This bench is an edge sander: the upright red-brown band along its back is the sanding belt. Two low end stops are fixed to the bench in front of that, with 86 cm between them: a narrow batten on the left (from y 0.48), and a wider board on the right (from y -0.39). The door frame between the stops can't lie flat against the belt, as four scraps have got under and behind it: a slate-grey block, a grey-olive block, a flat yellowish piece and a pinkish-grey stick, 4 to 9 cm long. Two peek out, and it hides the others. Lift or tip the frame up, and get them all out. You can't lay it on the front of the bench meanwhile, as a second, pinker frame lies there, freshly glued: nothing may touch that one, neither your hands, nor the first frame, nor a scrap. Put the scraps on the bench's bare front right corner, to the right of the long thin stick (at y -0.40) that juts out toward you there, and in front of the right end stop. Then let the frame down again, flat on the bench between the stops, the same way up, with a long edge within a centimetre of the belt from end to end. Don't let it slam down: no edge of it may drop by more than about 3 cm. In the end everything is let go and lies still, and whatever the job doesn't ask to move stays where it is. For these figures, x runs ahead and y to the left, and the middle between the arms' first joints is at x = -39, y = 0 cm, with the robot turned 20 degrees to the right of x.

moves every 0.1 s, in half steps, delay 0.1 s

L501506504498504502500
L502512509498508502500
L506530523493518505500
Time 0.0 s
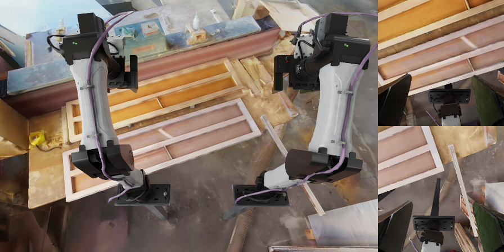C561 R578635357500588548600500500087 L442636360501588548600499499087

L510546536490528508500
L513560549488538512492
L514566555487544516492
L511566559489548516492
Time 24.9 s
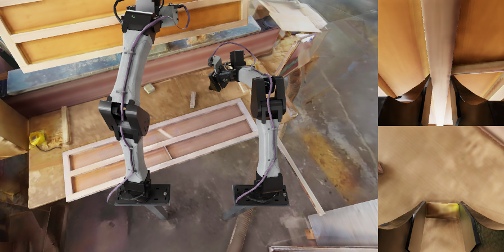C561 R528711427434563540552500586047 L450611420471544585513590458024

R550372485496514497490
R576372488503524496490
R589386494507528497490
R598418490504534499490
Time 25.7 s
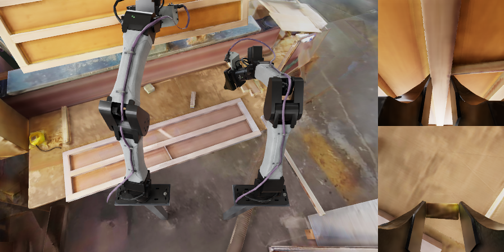C561 R548703419446571546569507572047 L450611420471544585513590458024

R587422504522532500490
R586420500524530500490
R583426489522528500490
R576430484520526500490
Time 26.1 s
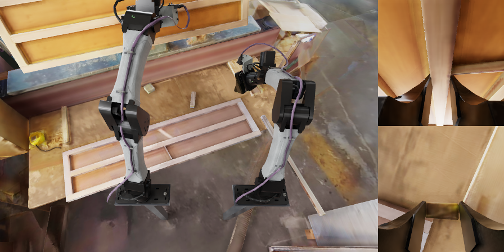C561 R562702413455571554580507559047 L450611420471544585513590458024

R575432477521524498490
R573432471521520498490
R569434468521518498490
R571434468521518498490
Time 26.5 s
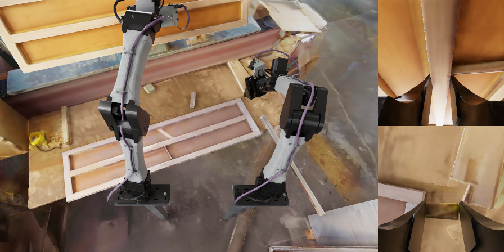C561 R572702406460572558586507551047 L450611420471544585513590458024

R569438466523516496490
R563442465521514496490
R564442463521512496490
R564440463521510496490
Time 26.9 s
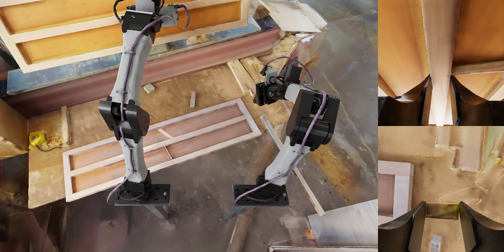C561 R583701395468572562591507540047 L450611420471543585513590458024

R562442463521508496490
R560444460521508496490
R559448456521506496490
R555450455519506495490
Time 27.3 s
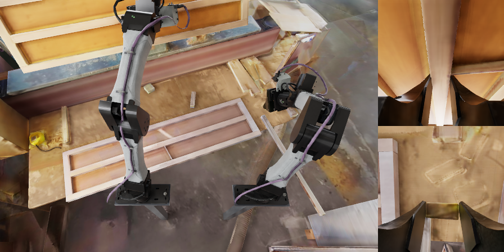C561 R592700387473571565594506533047 L450611420471543585513590458024

R552468459519504495490
R545484464519502495490
R536494470517500495490
R526498491518498493490
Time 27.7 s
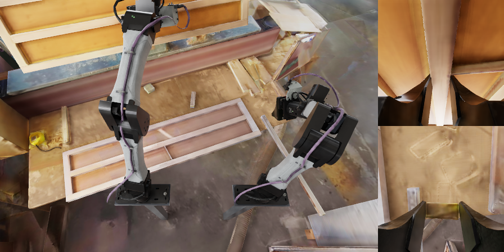C561 R601703377477571566596507526047 L450611420471543585513590458024

R516494511520494491490
R510496522522494492490
R509502520519494495490
R507504518515496497490
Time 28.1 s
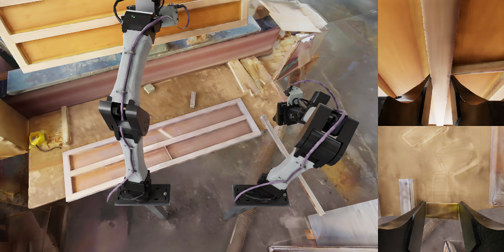C561 R602707375478570568596504526047 L450611420471543585513590458024

R509500518515496497490
R509488518515496497490
R509488518515496497490
R507492516513496496490
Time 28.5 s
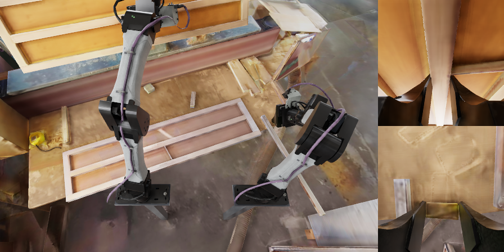C561 R602710375479569569596504526047 L450611420471543585513590458024

R506498513513496498490
R506500513511496498490
R506494513511496498490
R504494509508496499490
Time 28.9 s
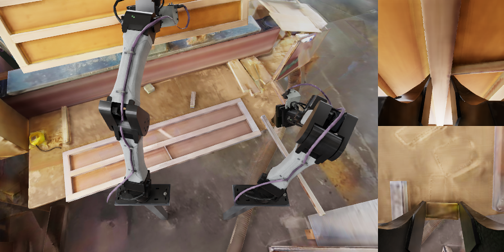C561 R603711376479568570596502527047 L450611420471543585513590458024

R503494507506496499490
R501494504506498499490
R501494504506498499490
R501494504506498499490
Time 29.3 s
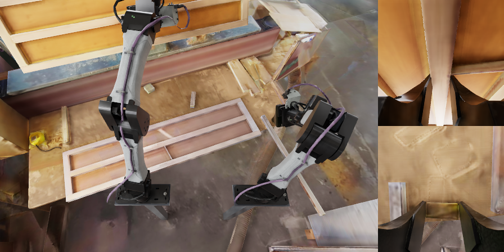C561 R603711377479567571596502527047 L450611420471543585513590458024

R502494502
R502494502
R502494502
R502494502
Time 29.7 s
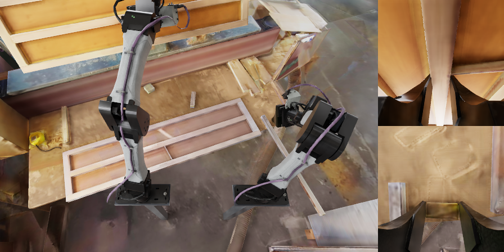C561 R603711377479567571596501527047 L450611420471543585513590458024

R502494502
R501494504
R501494504
R501494504
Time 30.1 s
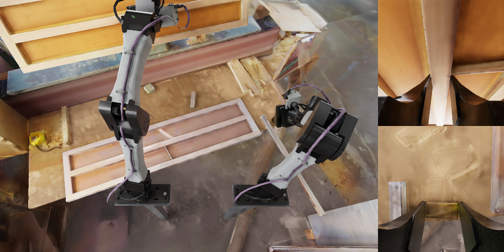C561 R603711377478566572596501528047 L450611420471543585513590458024

R501494504
R502496502
R502496502
R502496502
R502496502
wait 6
R500496502500500500514
R500496502500500500513
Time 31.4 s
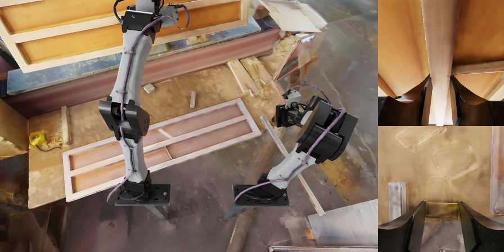C561 R603711377478566572596501528047 L450611420471543585513590458024

R500498502500500500512
R500498502
R500498502
R500498502
R502484500
R502472500
R500436502
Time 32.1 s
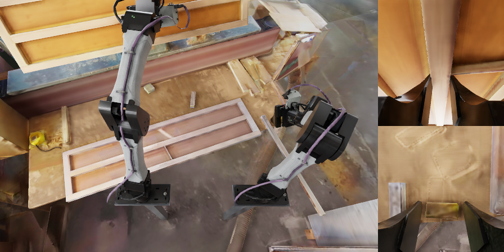C561 R603710377478566572596501528059 L450611420471543585513590458024

R495402503
R474406518
R452430530497500504500
R438470527490500508500
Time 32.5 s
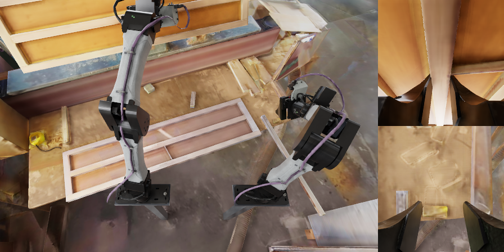C561 R603694382479561576595495530059 L450611420471543585513590458024

R433498530486502510500
R444502540489508506500
R446506549491508504500
R447512557493510505500
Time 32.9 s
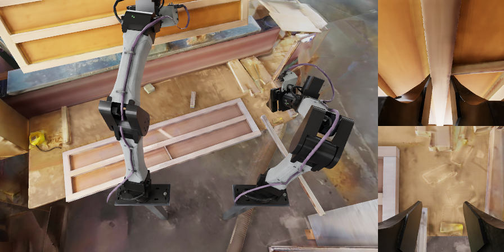C561 R590692388474563573594499534059 L450611420471543585513590458024

R452516564495510503500
R455512567498512502500
R454506571500510500500
R452504572502510498500
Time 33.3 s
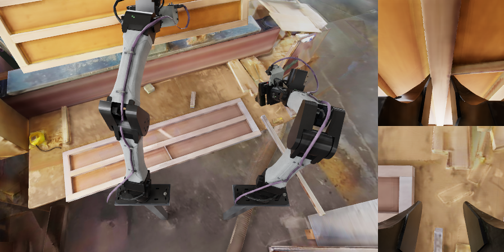C561 R580693397472564572594502535059 L450611420471543585513590458024

R454504571502510498500
R447508566502510500500
R444508563504510501500
R442508559504510501500
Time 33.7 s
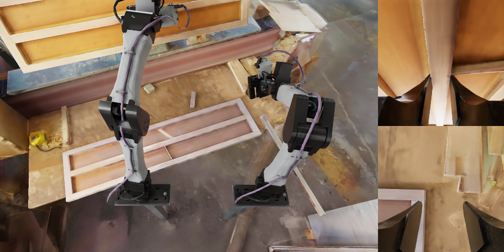C561 R569693406470563572593502537059 L450611420471543585513590458024

R435506553504510501500
R432504548506510501500
R433504545506508501500
R430506538506508501500
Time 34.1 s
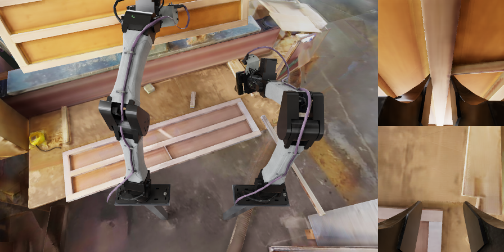C561 R556693411468561572592502539059 L450611420471543585513590458024

R428506536506508501500
R429506532508508501500
R426506529508508501505
R424504527508508501505
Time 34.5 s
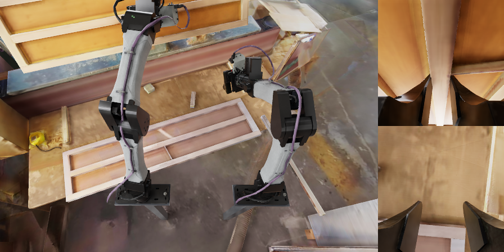C561 R543693413465560572591502542061 L450611420471543585513590458024

R426504527510510502500
R422502526510510502500
R422504526510508502500
R424502527510508502500
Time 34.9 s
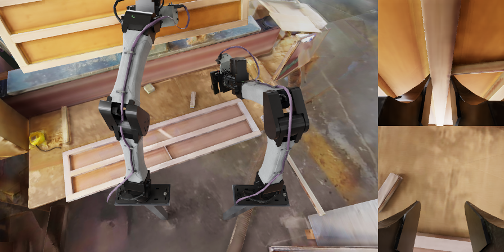C561 R529694413463558573590502544064 L450611420471543585513590458024

R424502527509508504500
R422502526509510504500
R422504526509510504500
R420504526509508504505
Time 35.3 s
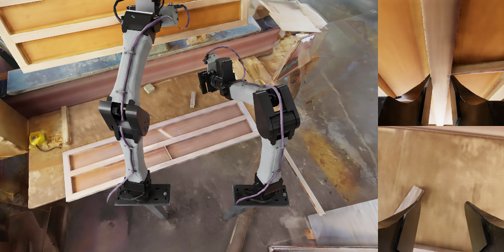C561 R515693414460555573588502547064 L450611420471543585513590458024

R420504524509508504505
R422504524509508504500
R421506522509508504500
R416506523509508504500
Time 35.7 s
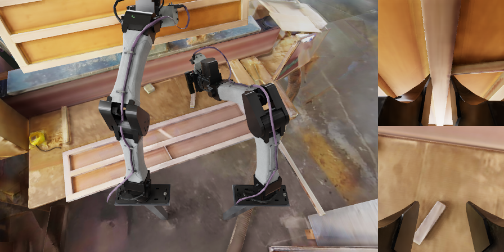C561 R501693415457553574587501549068 L450611420471543585513590458024

R421508522509510504500
R419506522509510504500
R419508520509510504500
R421508520509508504500
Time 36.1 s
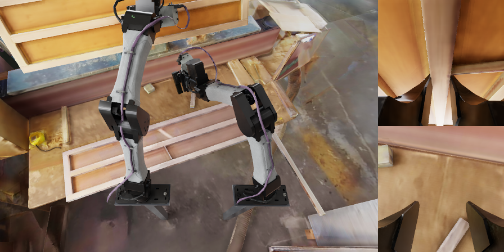C561 R487693416455549574586501551068 L450611420471543585513590458024

R419512520508508503500
R417516517506508503500
R422518516506508503500
R423530510502508500505
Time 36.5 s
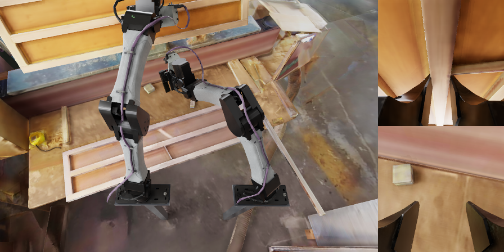C561 R472691418451544576584500554068 L450611420471543585513590458024

R423542508500510498505
R428550507498510498500
R440560503497510495500
R457564502495510495500
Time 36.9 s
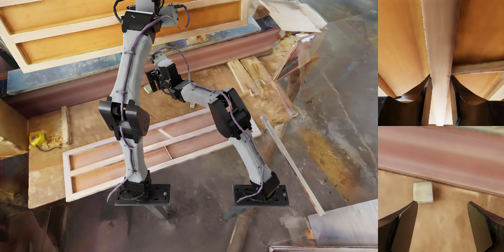C561 R458692419449540576583500556072 L450611420471543585513590458024

R469562504495512495500
R477556504495512495500
R481552503495512495500
R484548499495512495500
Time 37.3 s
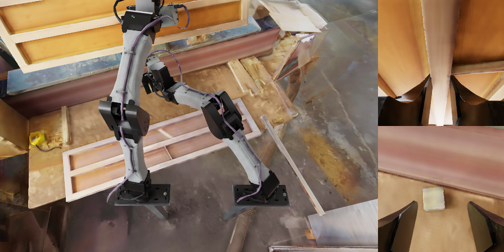C561 R452695419449540576583500555072 L450611420471543585513590458024

R492544501495512495500
R494548499495512495500
R496550499495510495500
R492552501494510497500
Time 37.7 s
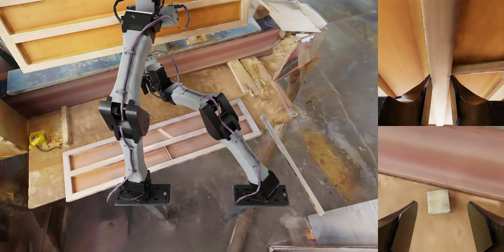C561 R450696420450540577584500555072 L450611420471543585513590458024

R490552498495510495500
R490550498495510495500
R496546497495510495500
R500542498495510495500
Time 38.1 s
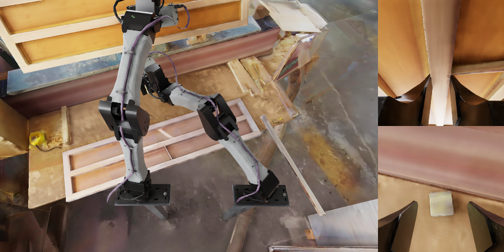C561 R448698420450540576583500555072 L450611420471543585513590458024

R504540499495510495500
R504540499494510497500
R504542499494510497500
R506542499494510497500
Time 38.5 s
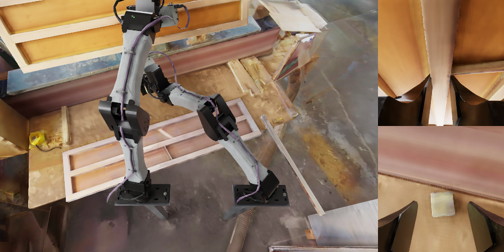C561 R448698420450541576584500555072 L450611420471543585513590458024

R504538499495508495500
R503524496496506497500
R500506498
R500494500
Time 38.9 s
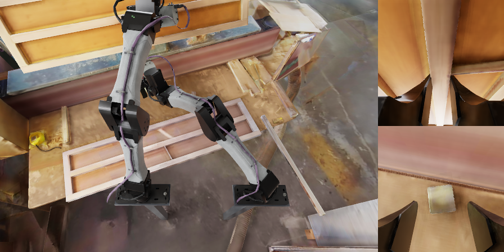C561 R448704419454544577586499552072 L450611420471543585513590458024

R500492502
R500492502
R500492502
R500492502
R500492502
R500492502
R500492502
R500492502
R500492502
R500492502
R500492502
R500492502
R500492502
R500494502
R500494502
R497500504502496500500
R497508508502494500500
R492518509502490500500
R488524510502486500500
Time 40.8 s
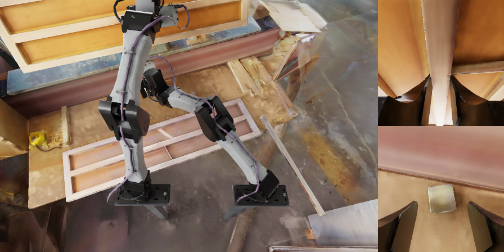C561 R448704419454544577586500551072 L450611420471543585513590458024

R488530510502486500500
R494542513500486498500
R498552512499488496500
R498556510499490496500
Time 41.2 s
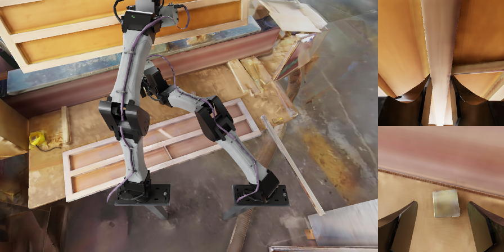C561 R446703420449542575583501556072 L450611420471543585513590458024

R499554508501490496500
R497548508501490496500
R497540508500492498500
R499534506500494498500
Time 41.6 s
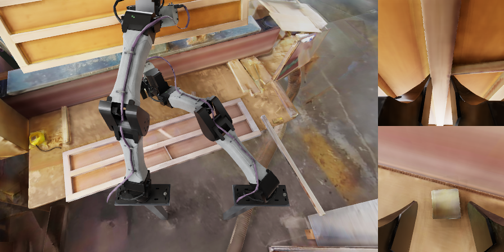C561 R446707420447543573581501559072 L450611420471543585513590458024

R501530506
R503530507
R503530507
R503530507
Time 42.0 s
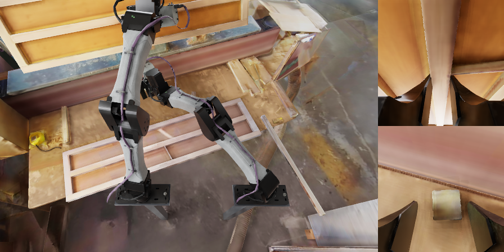C561 R446707420446542573581501559072 L450611420471543585513590458024

R503530505
R502520502
R500506500
hold
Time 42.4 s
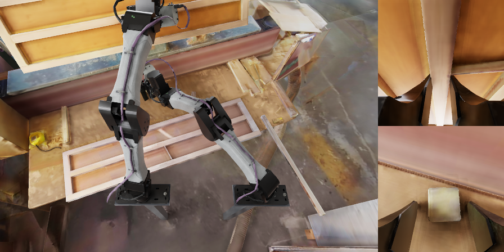C561 R446711421446543572580500560072 L450611420471543585513590458024

hold
hold
R500498500500500500460
R500500500500500500460
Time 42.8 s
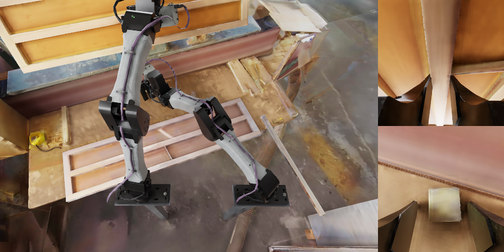C561 R446711421446543572580500560065 L450611420471543585513590458024

R500498500500500500460
R500498500500500500461
R500500500500500500461
R500500500500500500461
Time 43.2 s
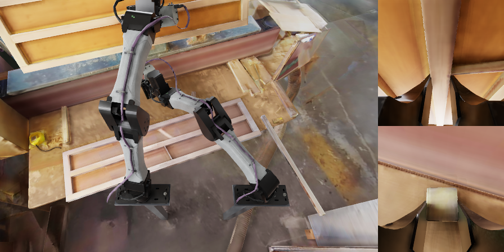C561 R446711421446543572580500560041 L450611420471543585513590458024

R503486494
R504474491
R512440480
R520404469
R546376462
R563352465502504502490
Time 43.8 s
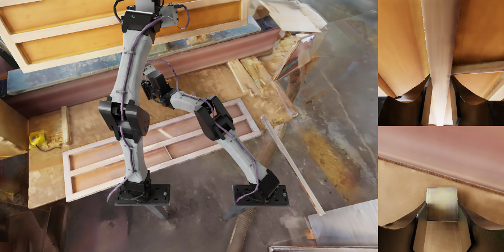C561 R448709419446545571580500560041 L450611420471543585513590458024

R551368477504504503490
R562400493505506505490
R578446496502506500490
R595480491498508498490
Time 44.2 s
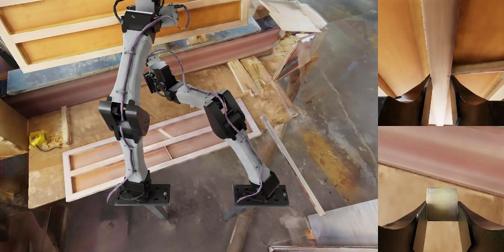C561 R458694416447544573581500558041 L450611420471543585513590458024

R596472499502508500490
R591446505507506505490
R580426507512506510490
R578420506514504511490
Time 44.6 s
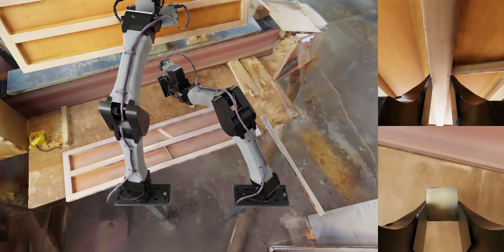C561 R473701416453550573584499554041 L450611420471543585513590458024

R579426504514504511490
R579436502513504508490
R581444503511504506490
R583446501511504506490
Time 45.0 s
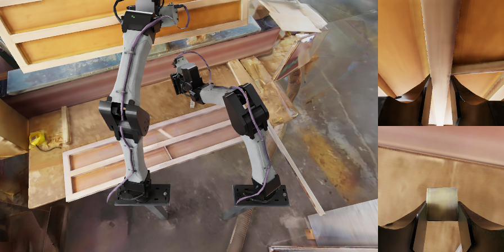C561 R489698418456548576586500550041 L450611420471543585513590458024

R581446501511504506490
R582444499511504506490
R581444501511504506490
R580446498511504506490
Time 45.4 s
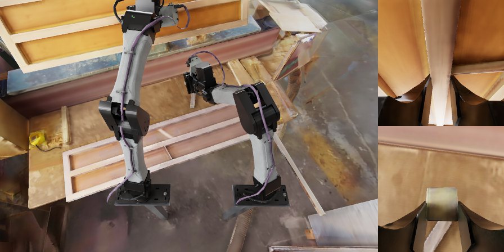C561 R501698419459548578588500547041 L450611420471543585513590458024

R582450499509504506490
R582452497509502504490
R580454496509502504490
R578456496509502504490
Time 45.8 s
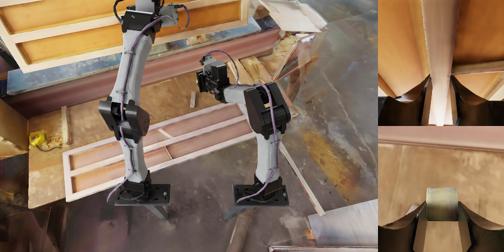C561 R516697420462547579590501543041 L450611420471543585513590458024

R578456494509502504490
R576456494509502504490
R578458494510502502490
R578458494510502502490
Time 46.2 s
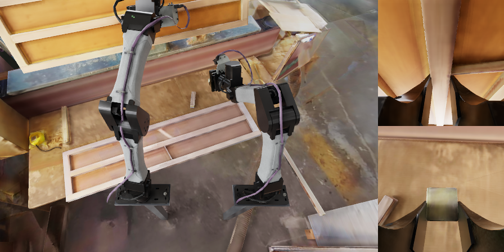C561 R532697421466547581592501538041 L450611420471543585513590458024

R576460494510502502490
R577460490510502502490
R577460488510500502490
R576460488508500501490
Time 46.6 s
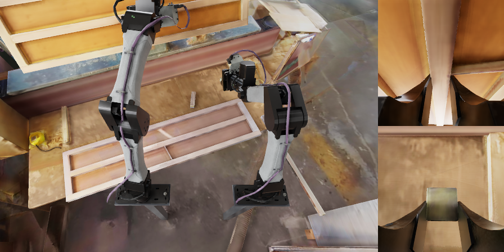C561 R547697422469547583594502534041 L450611420471543585513590459024

R575460481508500501490
R574462473508500501490
R569466466508500501490
R568466460508498499490
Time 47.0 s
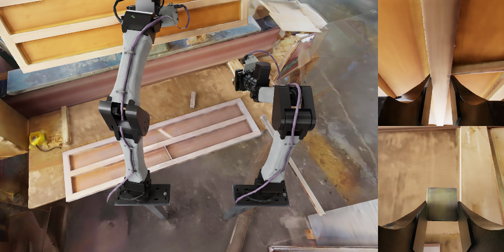C561 R560697421472546584595502531041 L450611420471543585513590459024

R565466455508498499490
R562466452508498499490
R559464446508498499490
R558464441508498499490
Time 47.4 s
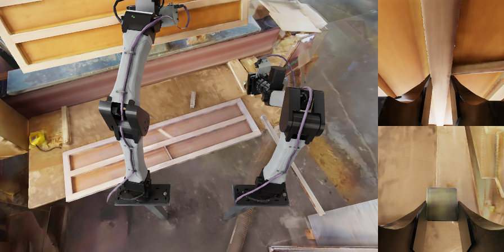C561 R573697416474546585596502528041 L450611420471543585513590459024

R552466438508496499490
R552468436508496499490
R551472434508496499490
R547476433506496499490
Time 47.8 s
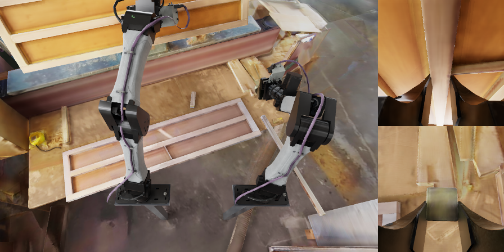C561 R587696406477545586597502525041 L450611420471543585513590459024

R547476433506496499490
R545476433506494499490
R543480431504494501490
R539500430502494500490
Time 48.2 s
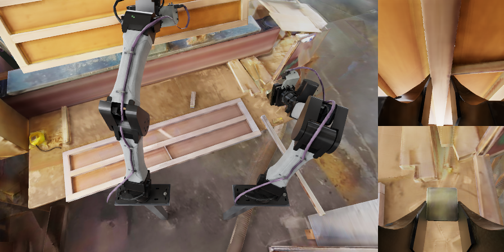C561 R599694398480542588598500522041 L450611420471543585513590459024

R531520430498494502490
R518530434497492504490
R500540453497492504490
R483546468497492506490
